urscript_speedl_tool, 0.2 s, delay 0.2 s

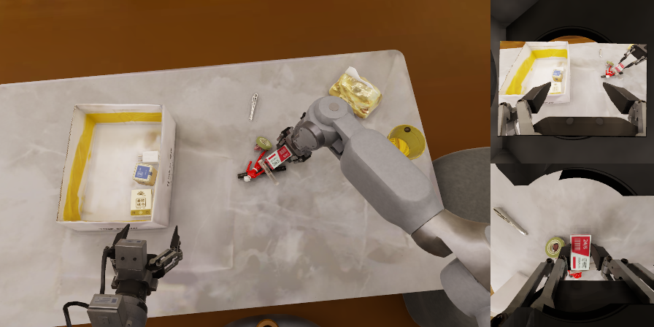R 101 919 303, -21 97 9, 59 20 -78, 36. L -191 726 84, 3 58 81, 100 0 -4, 98. Camera 955, 0 96 29, 100 0 0

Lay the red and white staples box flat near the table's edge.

speedl(in_tool([0.005, 0.007, 0.007, -0.01, 0.00, 0.01]), a=5) # right
rq_move(193) # right
speedl(in_tool([0.000, 0.000, 0.000, 0.00, 0.00, 0.00]), a=5) # left
rq_move(0) # left
